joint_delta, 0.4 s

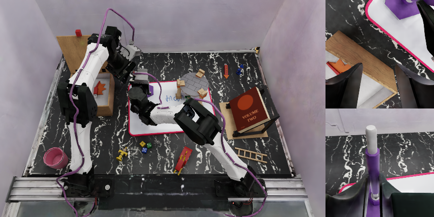R joints 55 140 94 46 59 0, 470 95 127, 100 -8 0, -8 -100 1, 14. L joints -12 128 127 -72 10 32, 458 198 144, 23 -24 -94, -71 -71 1, 53. Camera -168 12 930, 51 -1 -86, 0 -100 1

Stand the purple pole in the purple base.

R499521495512500512486 L500500500500500500501
